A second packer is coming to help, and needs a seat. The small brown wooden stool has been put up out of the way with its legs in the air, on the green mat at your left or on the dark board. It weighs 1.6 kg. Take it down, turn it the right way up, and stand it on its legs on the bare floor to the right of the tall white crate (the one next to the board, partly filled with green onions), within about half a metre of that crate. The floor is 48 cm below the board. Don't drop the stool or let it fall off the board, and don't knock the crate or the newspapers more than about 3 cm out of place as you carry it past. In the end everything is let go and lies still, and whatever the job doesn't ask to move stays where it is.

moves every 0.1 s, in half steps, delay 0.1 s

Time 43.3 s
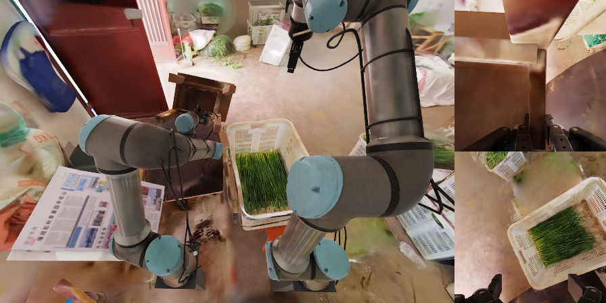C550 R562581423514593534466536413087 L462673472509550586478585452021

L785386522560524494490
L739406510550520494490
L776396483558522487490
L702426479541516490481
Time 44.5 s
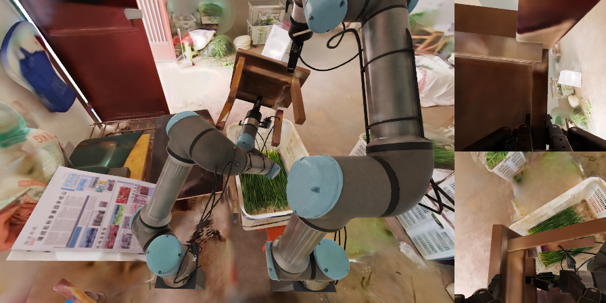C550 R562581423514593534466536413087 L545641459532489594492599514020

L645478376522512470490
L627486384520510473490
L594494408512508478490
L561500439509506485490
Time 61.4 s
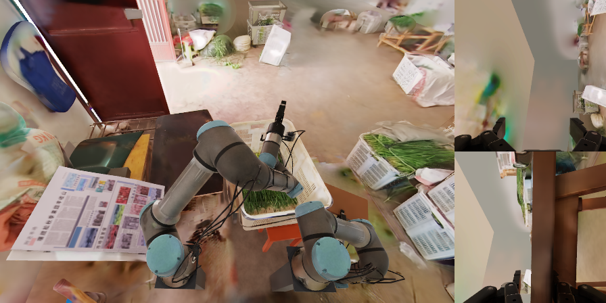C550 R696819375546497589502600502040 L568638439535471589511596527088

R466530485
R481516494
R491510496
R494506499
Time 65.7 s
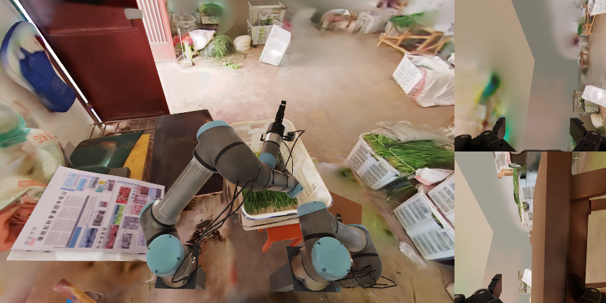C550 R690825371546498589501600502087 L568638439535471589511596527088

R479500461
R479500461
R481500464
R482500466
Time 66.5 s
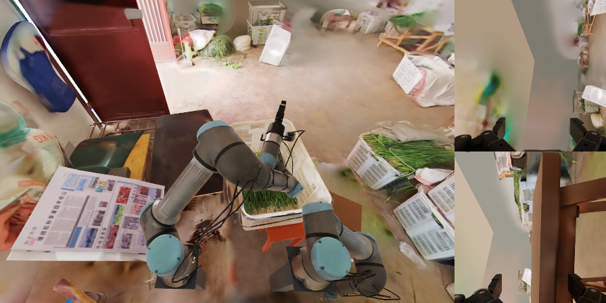C550 R686825363546498589501600502087 L568638439535471589511596527088

R474468454
R478468459
R486472467
R494482480
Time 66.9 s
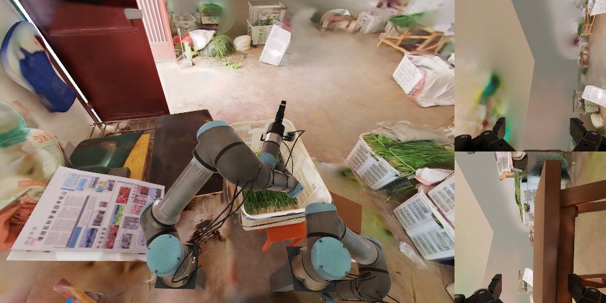C550 R683823359546498589501600502087 L568638439535471589511596527088

R498490489
R501494494
R503496496
R502498498
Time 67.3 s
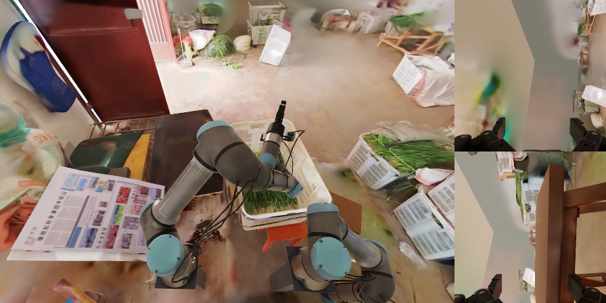C550 R682822357546498589501600502087 L568638439535471589511596527088

hold
hold
hold
hold
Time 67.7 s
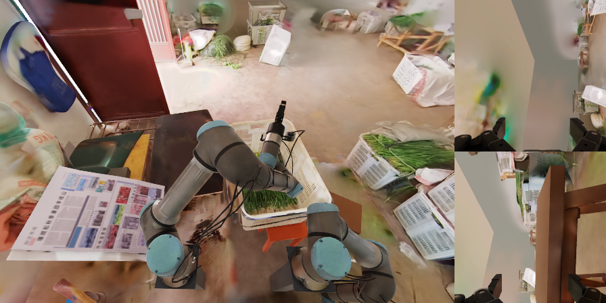C550 R682821357546498589501600502087 L568638439535471589511596527088

hold
hold
hold
hold
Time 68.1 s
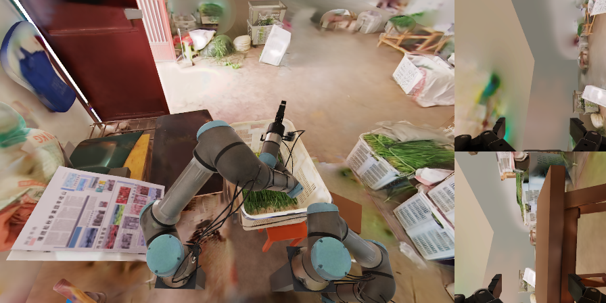C550 R683821357546498589501600502087 L568638439535471589511596527088

hold
hold
hold
hold
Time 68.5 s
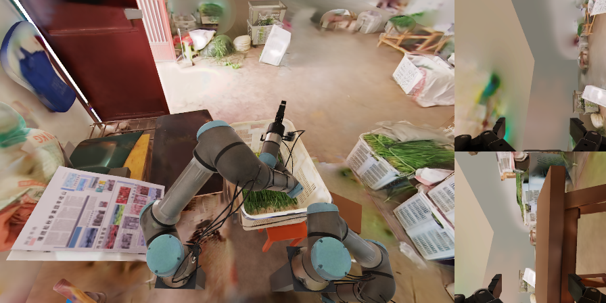C550 R683821357546498589501600502087 L568638439535471589511596527088

done
